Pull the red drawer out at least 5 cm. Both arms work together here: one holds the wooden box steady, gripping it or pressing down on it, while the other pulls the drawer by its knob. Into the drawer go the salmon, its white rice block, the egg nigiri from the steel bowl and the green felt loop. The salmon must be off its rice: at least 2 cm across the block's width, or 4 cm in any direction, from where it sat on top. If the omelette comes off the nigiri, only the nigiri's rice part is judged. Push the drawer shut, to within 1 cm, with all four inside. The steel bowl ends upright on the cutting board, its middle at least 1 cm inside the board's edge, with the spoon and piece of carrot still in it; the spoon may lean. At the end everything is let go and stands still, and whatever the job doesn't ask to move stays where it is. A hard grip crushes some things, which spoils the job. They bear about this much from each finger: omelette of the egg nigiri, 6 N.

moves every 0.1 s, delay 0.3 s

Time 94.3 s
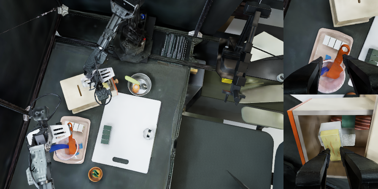C576 R463802345513599501406513469013 L419759287491590542598500521029

R505505503501500498495
R505505503
R505504502
R506504502
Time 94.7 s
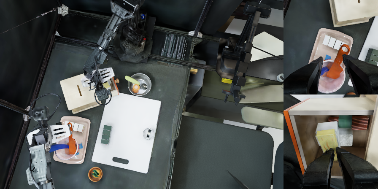C576 R463802345513599501406513469001 L419759287491590542598500521029

R506505503
R505491502
R504478501
R505464499500500499500
R505453495497500502500
R514460495495499509500
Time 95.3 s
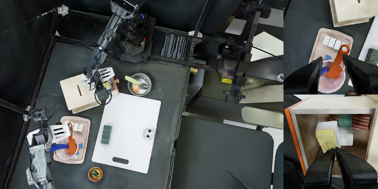C576 R463801346514599503406514469000 L419759287491590542598500521029

R524470495493499515500
R531482495491498519500
R534492498491497520500
R533502499492497520500
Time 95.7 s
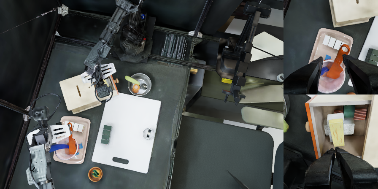C576 R466788345508600501405508471000 L419759287491590542598500521029

R532509499493498520500
R529519498493498519500
R526527498493497519500
R516521499496497512500
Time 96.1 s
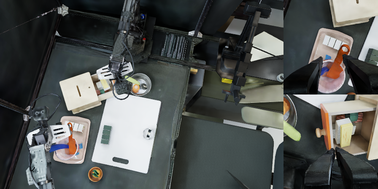C576 R478787344483598492406482472000 L419759287491590542598500521029

R506526499499497507500
R498533499500499504500
R490533497
R484528495
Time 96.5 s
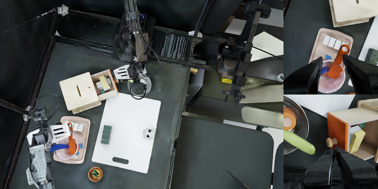C576 R486794343466593484412463472000 L419759287491590542598500521029

R475517493
R470509492
R468504491
R468501489
